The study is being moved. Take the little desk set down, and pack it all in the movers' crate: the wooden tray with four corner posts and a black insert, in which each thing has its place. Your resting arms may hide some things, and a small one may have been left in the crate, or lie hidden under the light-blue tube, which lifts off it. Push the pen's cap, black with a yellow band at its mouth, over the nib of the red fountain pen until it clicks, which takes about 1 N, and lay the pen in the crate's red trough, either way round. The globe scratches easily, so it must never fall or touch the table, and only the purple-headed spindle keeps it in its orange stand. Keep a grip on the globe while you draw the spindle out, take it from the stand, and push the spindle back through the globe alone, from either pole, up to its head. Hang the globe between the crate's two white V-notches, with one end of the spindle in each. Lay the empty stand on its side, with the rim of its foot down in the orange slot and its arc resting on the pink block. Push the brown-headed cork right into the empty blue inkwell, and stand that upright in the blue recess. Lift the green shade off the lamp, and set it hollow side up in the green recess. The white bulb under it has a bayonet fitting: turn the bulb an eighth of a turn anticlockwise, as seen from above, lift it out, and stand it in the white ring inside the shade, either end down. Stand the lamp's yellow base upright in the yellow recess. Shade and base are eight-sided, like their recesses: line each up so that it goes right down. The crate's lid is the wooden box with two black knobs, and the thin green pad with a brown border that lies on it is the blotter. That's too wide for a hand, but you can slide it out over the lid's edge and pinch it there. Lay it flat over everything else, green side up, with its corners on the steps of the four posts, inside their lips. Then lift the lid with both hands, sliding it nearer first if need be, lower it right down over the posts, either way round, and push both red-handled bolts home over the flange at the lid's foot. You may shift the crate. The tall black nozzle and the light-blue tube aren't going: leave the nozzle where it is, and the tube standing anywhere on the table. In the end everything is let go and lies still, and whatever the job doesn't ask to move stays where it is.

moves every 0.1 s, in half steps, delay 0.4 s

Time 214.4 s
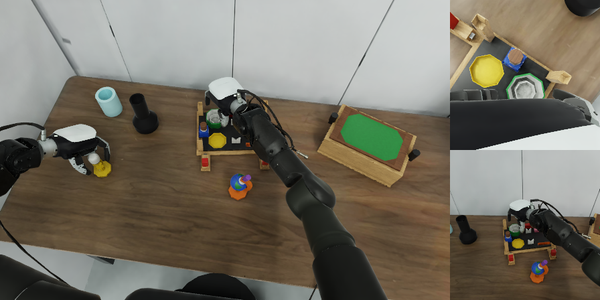C561 R491693388465593491445487582075e545654305 L407701347531585457563516576049e369639276

R504496502 L498498502500500500480
R504496502 L500496502500500500480
R504498502 L500496500500500500480
R502498502
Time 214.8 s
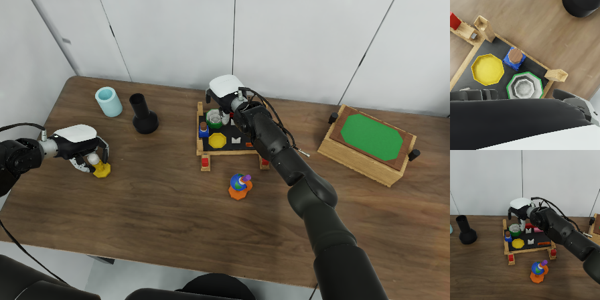C561 R491691389465593491445487582075e546653306 L407701347531585457563515576026e369639276

hold
hold
hold
hold
